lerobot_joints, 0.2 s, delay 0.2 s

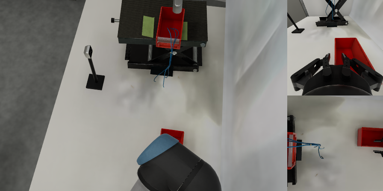R joints -211 -41 149 -248 -65 -19, 496 -24 62, 81 -1 -59, -1 -100 0, 43. Camera 146 -7 1312, 43 6 -90, 14 -99 0
{"j1.pos": -211.1, "j2.pos": -40.6, "j3.pos": 148.7, "j4.pos": -247.9, "j5.pos": -65.5, "j6.pos": -19.1, "grip.pos": 50}

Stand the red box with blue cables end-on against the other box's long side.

{"j1.pos": -210.4, "j2.pos": -45.1, "j3.pos": 148.2, "j4.pos": -243.1, "j5.pos": -66.0, "j6.pos": -18.7, "grip.pos": 50}
